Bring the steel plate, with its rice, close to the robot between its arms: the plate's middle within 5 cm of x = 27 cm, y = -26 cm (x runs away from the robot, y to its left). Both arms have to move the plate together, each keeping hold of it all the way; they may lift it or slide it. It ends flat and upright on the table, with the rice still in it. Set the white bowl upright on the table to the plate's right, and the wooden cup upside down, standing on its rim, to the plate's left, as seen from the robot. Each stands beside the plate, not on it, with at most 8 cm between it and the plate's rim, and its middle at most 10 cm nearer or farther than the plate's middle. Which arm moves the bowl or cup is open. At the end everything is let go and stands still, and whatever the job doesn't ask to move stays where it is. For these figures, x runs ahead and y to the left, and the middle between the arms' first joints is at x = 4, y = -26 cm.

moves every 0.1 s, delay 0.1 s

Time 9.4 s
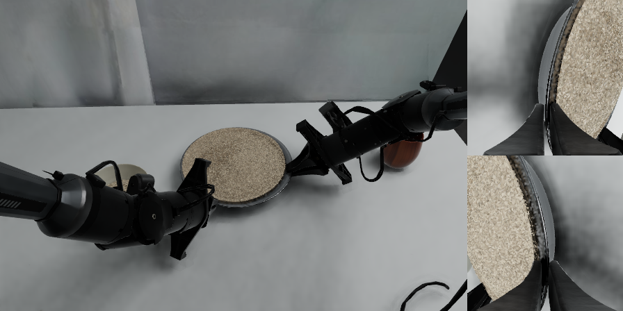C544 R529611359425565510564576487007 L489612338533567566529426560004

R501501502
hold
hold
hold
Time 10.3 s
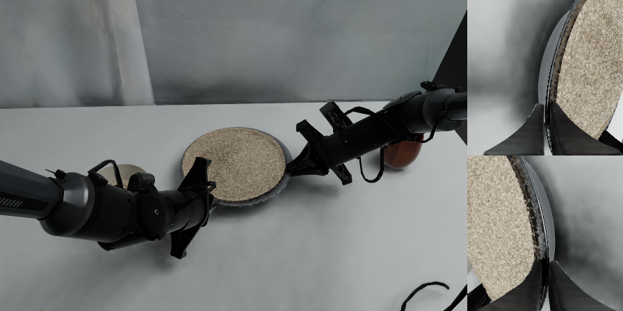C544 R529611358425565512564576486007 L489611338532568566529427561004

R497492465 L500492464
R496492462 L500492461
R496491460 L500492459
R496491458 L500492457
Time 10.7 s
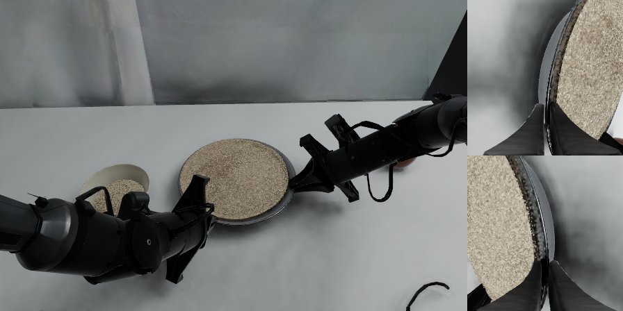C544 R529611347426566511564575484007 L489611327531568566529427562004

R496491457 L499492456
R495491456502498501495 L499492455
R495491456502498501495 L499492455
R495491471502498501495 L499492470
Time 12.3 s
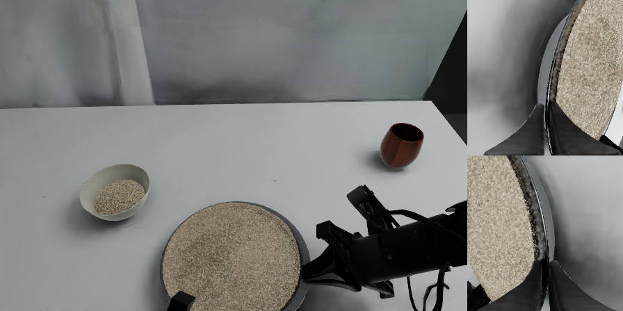C544 R528610303427568511565574482006 L488610283530568567528426562004

R495495496504497503495 L500496496503503500496
R495498498504497503495 L500499498503503500496
R495500499503497502495 L500502499502503500496
R496502499503497502495 L501504499502503500496
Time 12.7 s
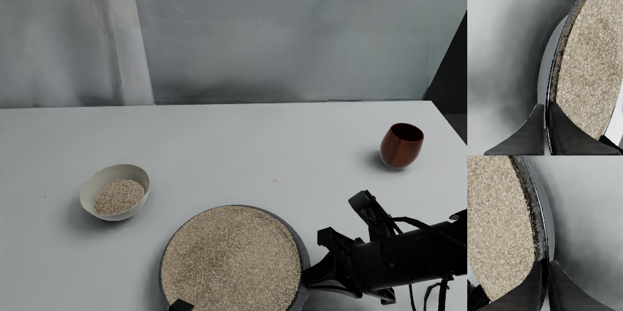C544 R528610302427567512565574484006 L487610282530567568528426561004

R496501498502498502495 L501503498502503500496
R496500497501498502495 L501501498501503500496
R496499496 L501500497500503500496
R497498496 L501500497500503500496
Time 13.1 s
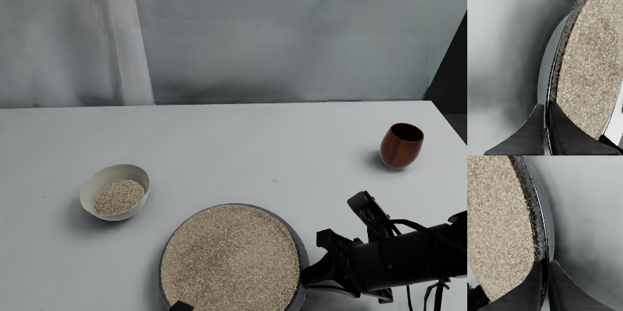C544 R528611303426566513565575485006 L487611282530566569528425560004

R497498496 L501500497500504500496
R497498496 L501500497500503500496
R497498496 L501500497500503500496
R497498496 L501500497
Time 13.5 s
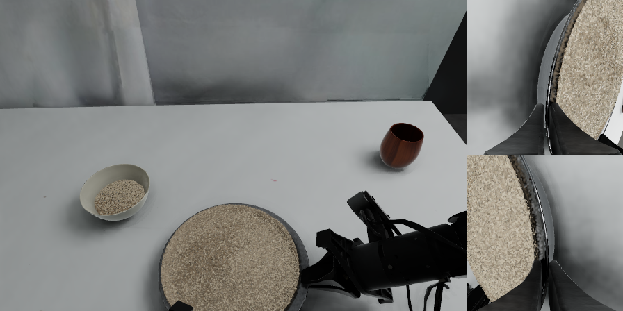C544 R528611303426566513565575485006 L487611282530566569528425560004

R497498497 L501500497
R497498497 L501499498
R497498498 L502499498
R498498498 L502500498
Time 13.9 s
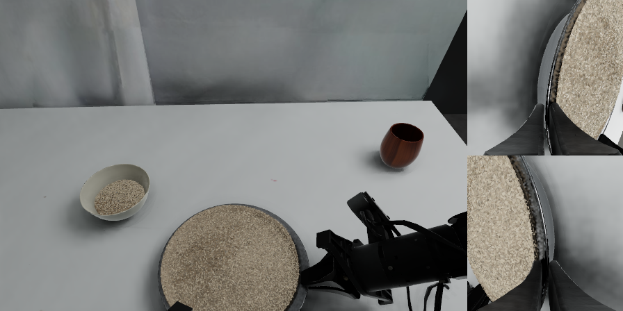C544 R527611302426566513565575485006 L487611282531566569528425559004

R498499499 L502500499
R498499499 L502500499
R498498499 L502500499
R498499499 L502500499
R498499499
R498498500
R499499499
R499499499
R499499500
R499499500
R499499500500499501514 L501500499500501500514
R499499500500499501510 L501499500500501500511
R499499500500500500506 L501499501500499499507
R503502503 L496498505500495497500
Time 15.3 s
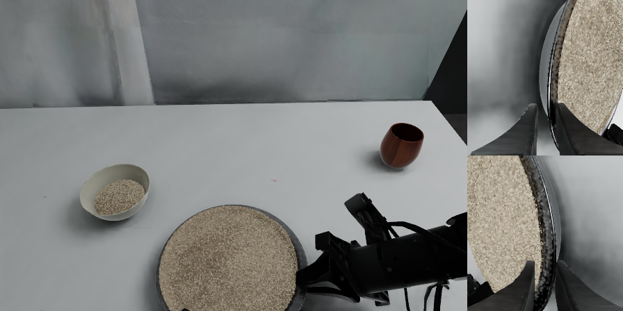C544 R526610301424564511563577487017 L489612280534567566534426558014

R504502504500502498500 L495498505500494497500
R505502504500502498500 L495498505500494498500
R508494504 L494492501501496498500
R512487503501502499500 L493485496502498497500
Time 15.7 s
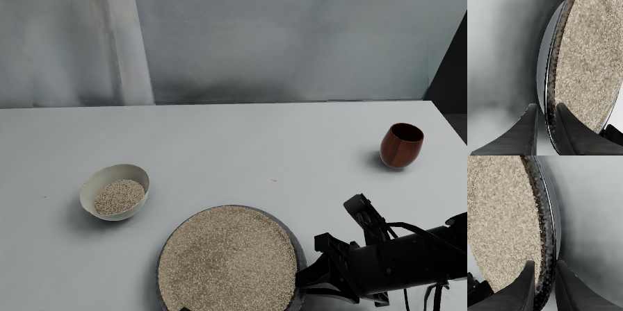C544 R526610301424564510563576487017 L489611281534566567531425559014

R516478506502502499500 L495476493502501495500
R518473509504501499500 L496470493502504494500
R523474516507501496540 L502469499500504491540
R528477523509500493540 L509469504499504488540
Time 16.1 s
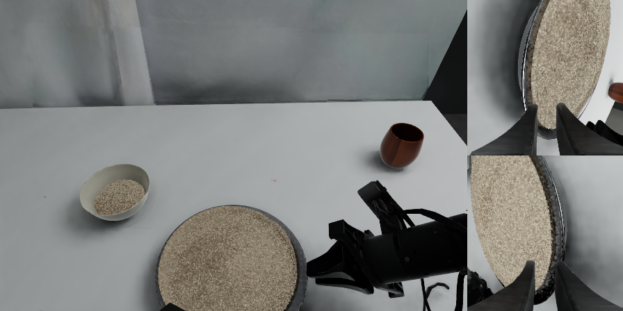C544 R530603302425564512563576488023 L489602279540562567524422558022

R523485520508501493540 L508479505498503491540
R525491523508501492540 L514485509496503492521
R528494527510501491537 L521487514494503491508
R533494532512501489520 L527485516492503489500
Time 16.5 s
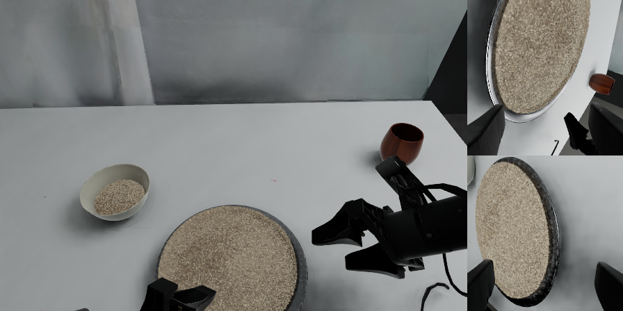C544 R537598308429568517568573496087 L492595282548559565515421560068

R536495535513501488506 L527485522491503488500
R538496536513501486500 L524487526490502489500
R539498537513501486500 L521488529490502490500
R539500538512501485500 L513490532490502493500
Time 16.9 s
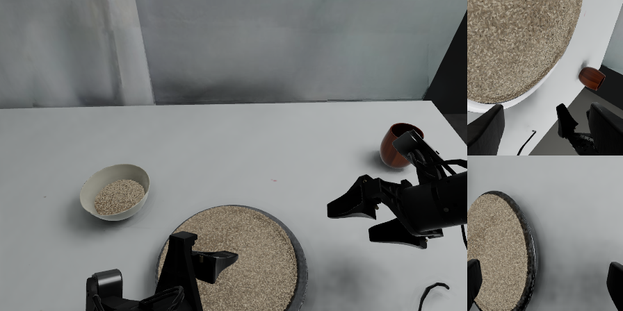C544 R546595318436572526576565506100 L499590291556558560505426567069

R539503538512501485500 L505494535490502496500
R538503538511501484500 L501497535490502497500
R539503538511501484500 L493500534490501499500
R539502538511501484500 L485502533490499501500
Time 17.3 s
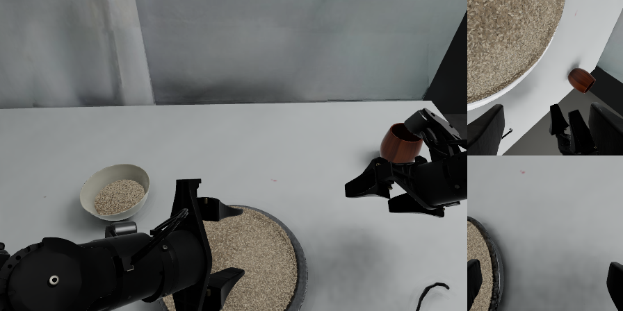C544 R556595329446577534584553514100 L501586304560559555499433574069

R539502538511501485500 L480503533491499503500
R530502528508501488500 L486504521493500502500
R531501527508502488500 L482506518493500503500
R534500529508502487500 L476507519492499504500
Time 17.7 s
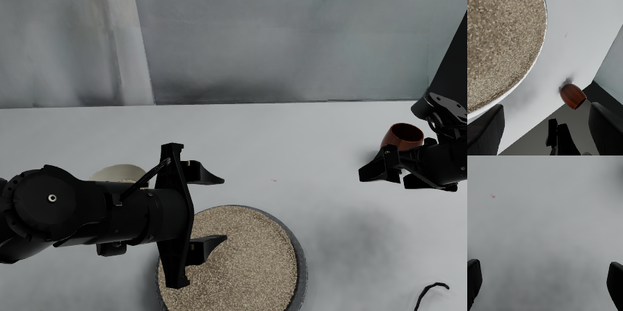C544 R564595339455579541589540520100 L495585314558563552496439579069

R539499534510502486500 L470507523491498505500
R533499528508502488500 L477507517492499505500
R533498527508502488500 L474508513492498505500
R535497528508502487500 L469509513491497505500
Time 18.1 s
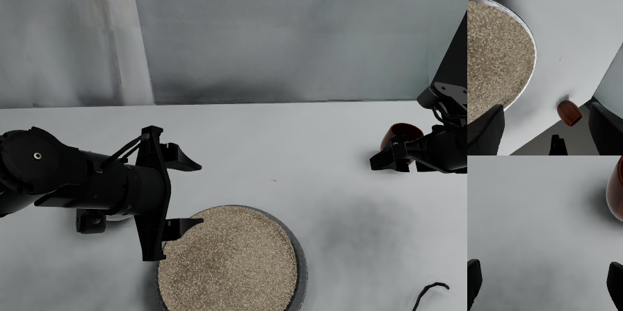C544 R572594347463580547593529524100 L486585321554569549496444583069

R541496532510502485500 L463509515490496506500
R535496526508502487500 L472508511492497505500
R533496524507502488500 L471508508492497505500
R533495524507502488500 L466509507491495505500
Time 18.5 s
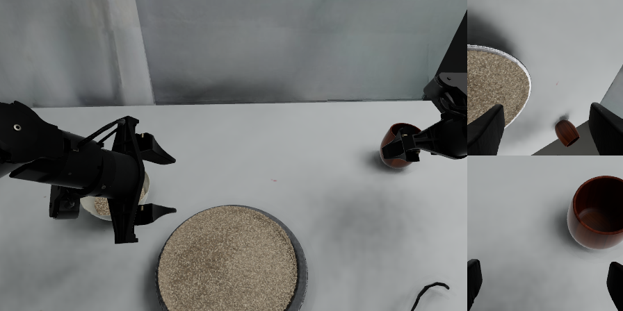C544 R580593354472580553595516526100 L475587326548575546495450586069

R536494526508502487500 L460509508490494506500
R530495521507502489500 L469508505492496505500
R522497513505503493500 L469508502491496505500
R515499508503503496500 L468508501491495505500
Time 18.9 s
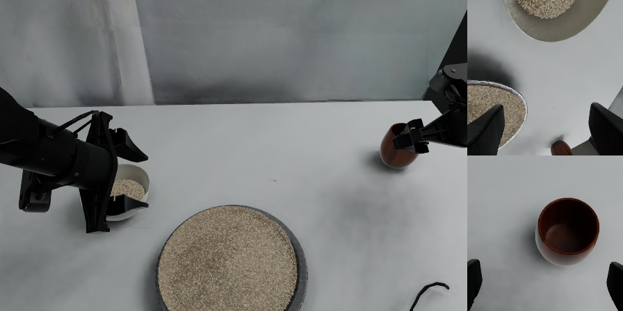C544 R587591360479579557596505528100 L463588329541580543491456589069

R512500506502503497500 L468508500491495505500
R512499506502503497500 L471508500492495504500
R512499506502503497500 L477507499493497503500
R511499506502503497500 L482507499493497503500
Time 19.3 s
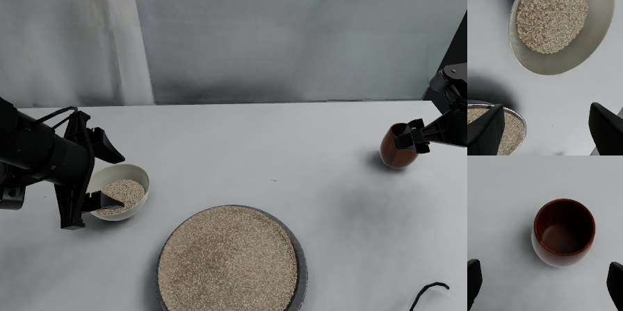C544 R587591360480579557596504528100 L454589330535585540488462592069

R509499504502503498500 L485506498494498502500
R506499502 L488506497495498502500
R503500501 L489505497495498502500
L490505498495498502500
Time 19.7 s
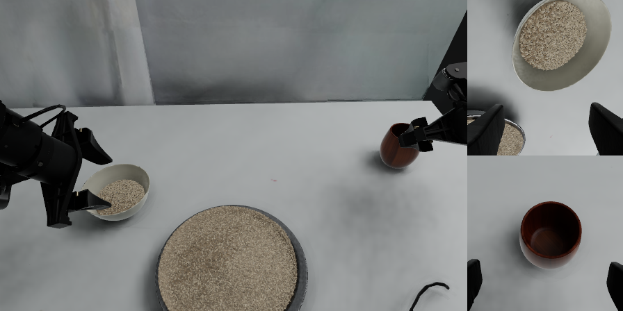C544 R590591362483579559597501526100 L449589330532587538486465592069

L490505498495498501500
L490505498496499501500
L493505497496499501500
L496504497497500501500
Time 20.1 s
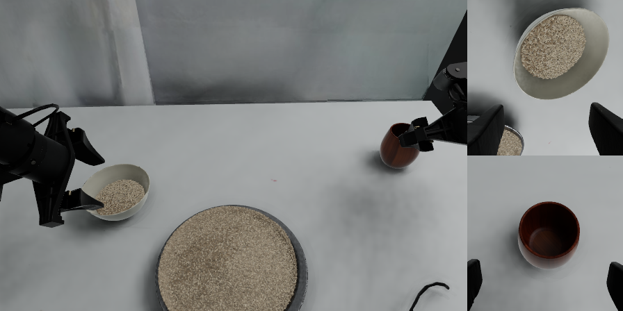C544 R590591362483579559597501526100 L446589330530588537484466593069

L498504497497500501500
L499504498497500500500
L499504498
L499504498
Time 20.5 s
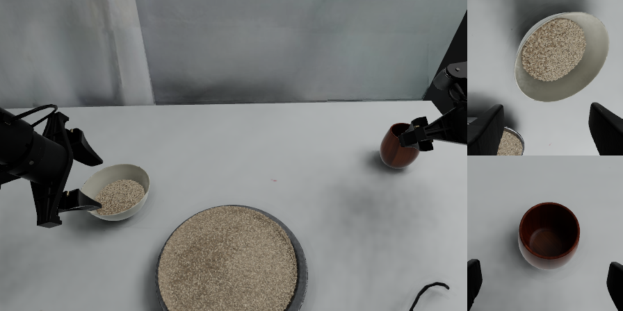C544 R590591362483579560597501525100 L445589330529588536484467593069

L500503498
L500502499
hold
hold
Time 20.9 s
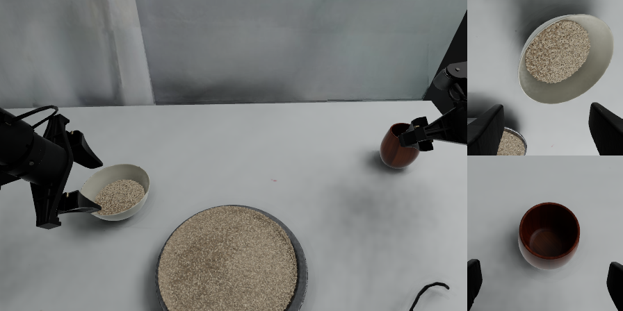C544 R590591362483578560597501525100 L445590329529589535484469594069

hold
hold
R499512508 L502514497500501500471
R499523517 L503529495499501499471
R498529523 L504538494499501499484
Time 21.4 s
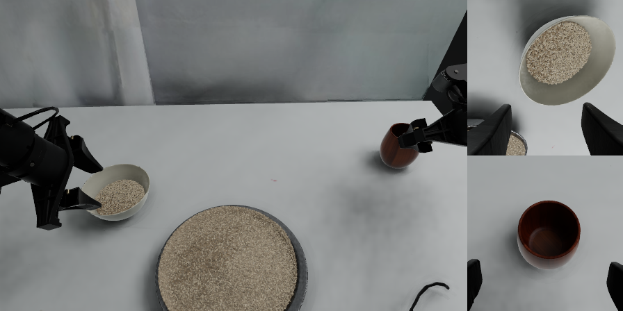C544 R590594362483579559597502525100 L445592329529589534485469594049

R497526526 L504539495
R495521525 L504533500
R494517524 L505528504
R494514521 L506523505
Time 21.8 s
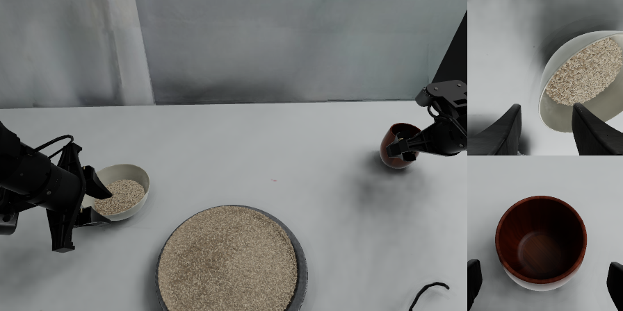C544 R590605369484580558597502524100 L446604328530590532485471594041

R494513519 L506520505
R494509516 L505513502
R495507514 L503507500
R496501510 L502503498
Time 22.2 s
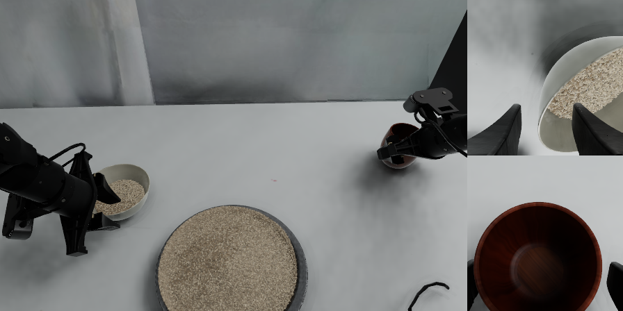C544 R589611373484580558597502524100 L447609330531589533484470594041

R496497508 L501503498
R497495506501500499460 L501503498500500501460
R497494505501499499460 L501503498500501501460
R497495505501500500460 L501502498500500501475
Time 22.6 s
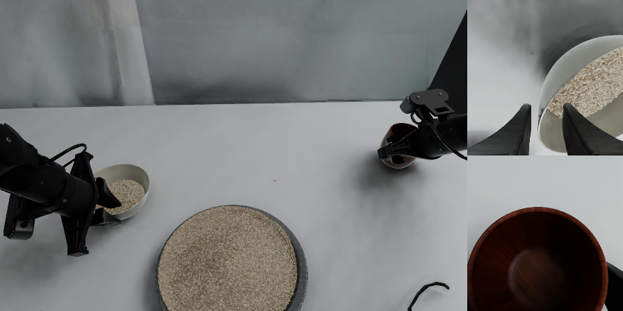C544 R589612374484579559597502524080 L447609330530589533485470594015

R497495504501499499460 L500501498500500501495
R497496504501499500460 L500501498499500500495
R498496503501499500460 L500501498499500500495
R498478502 L501482499
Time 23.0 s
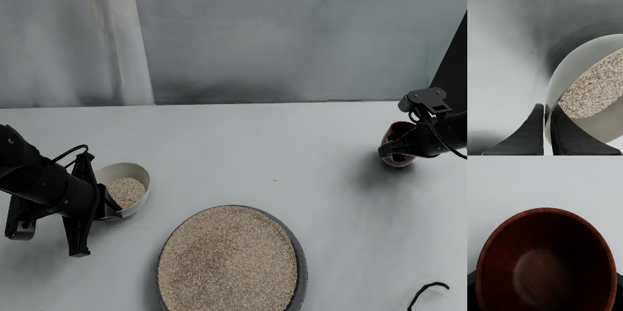C544 R588611375484579559597501524075 L448610330530589534485470594005

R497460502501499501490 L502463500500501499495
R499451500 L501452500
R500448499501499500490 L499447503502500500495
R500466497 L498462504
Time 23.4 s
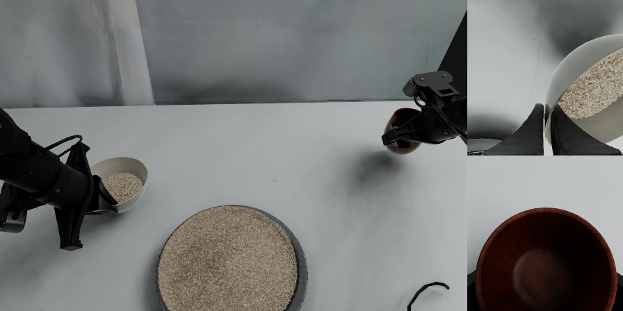C544 R588602376483579559597501525075 L448602328531590531485472595005

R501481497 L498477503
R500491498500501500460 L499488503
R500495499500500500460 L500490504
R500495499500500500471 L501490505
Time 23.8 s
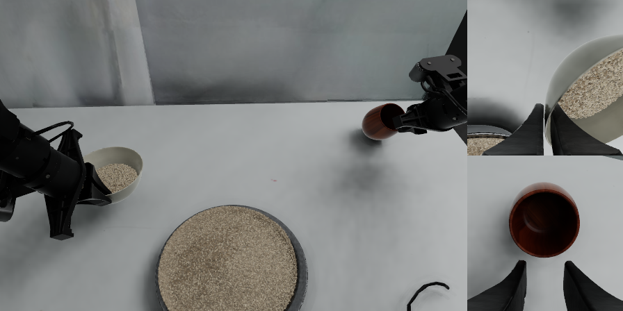C544 R588596376484579559597501525021 L447597328529590531485473595005

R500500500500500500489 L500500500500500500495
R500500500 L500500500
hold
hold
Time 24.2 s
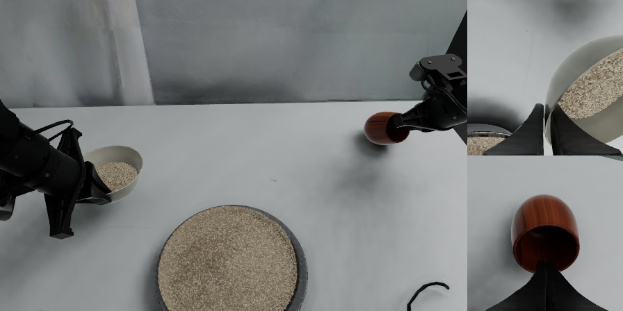C544 R588596376484579559597501525000 L447596328530590531485472595005

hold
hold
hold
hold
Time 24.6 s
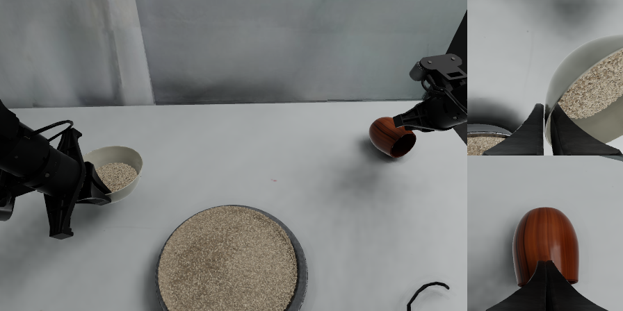C544 R588596376484579559597501525000 L447596328529590531485473595005

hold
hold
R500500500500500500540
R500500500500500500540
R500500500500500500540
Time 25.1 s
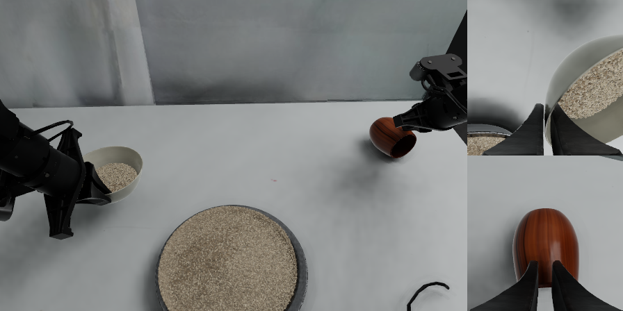C544 R588596376484579559597501524021 L447596328529590531485473595005

R500500500500500500540
R500500500500500500540
R500500500500500500539
R500500500500500500522
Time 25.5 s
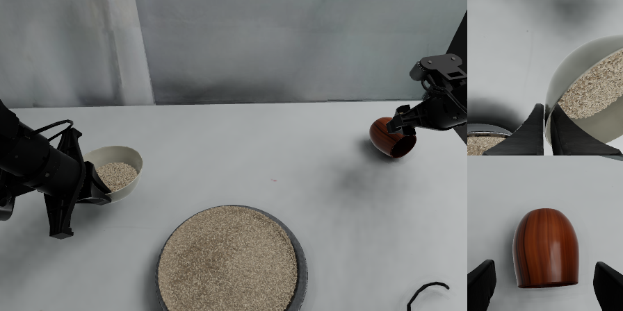C544 R588596376484579559597501524085 L447596328530590531485473595005

R500500500500500500508
hold
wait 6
R499509502502497501500
R499518504505494503500
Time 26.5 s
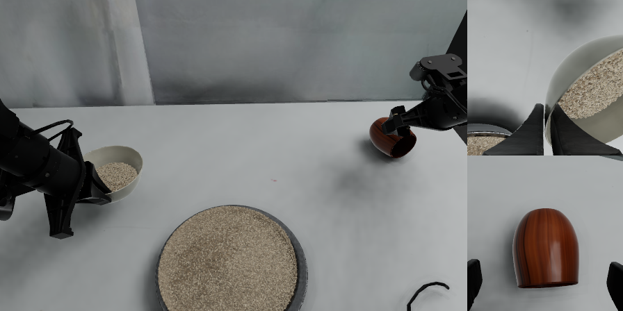C544 R588596376484579559597501525100 L447596328530590531485473595005

R500524507506493503500
R504529507506495503500
R506529509504498501500
R505527511
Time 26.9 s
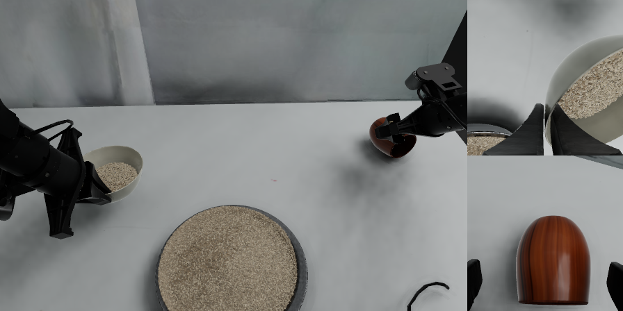C544 R586601379476574563594502533100 L447596328530590531485473595005

R502525514
R500522516
R499519515
R496518513
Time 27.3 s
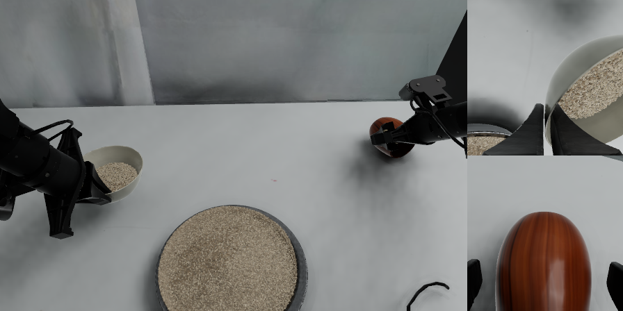C544 R587608383476573564594502533100 L447596328530590531485473595005

R497513508
R499508504
R500505502501501500460
R501503501501501500460
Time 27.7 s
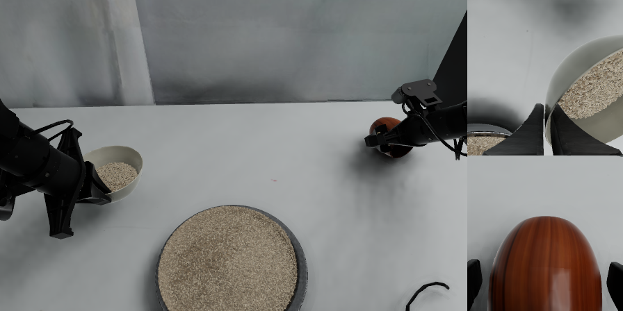C544 R586611385476573564594502533093 L447596328530590531485473595005

R501504501500501500460
R500505499499501500460
R500504499500500500460
R500504499500500500460
